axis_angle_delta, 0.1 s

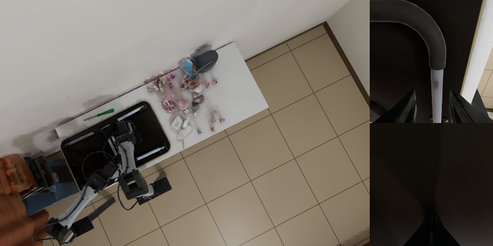R 315 -290 23, 4 -4 -100, 1 -100 4, 0. L 205 -76 65, 14 9 -99, -99 -2 -14, 40. Camera 161 -524 1466, 8 -5 -100, -44 -90 1

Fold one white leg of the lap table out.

right position: -1.3 0.0 -1.5; rotation: -0.06 0.99 -0.16 3.1
left position: -0.2 0.2 0.0; rotation: 0.69 0.72 -0.05 0.8; gripper: 4.0
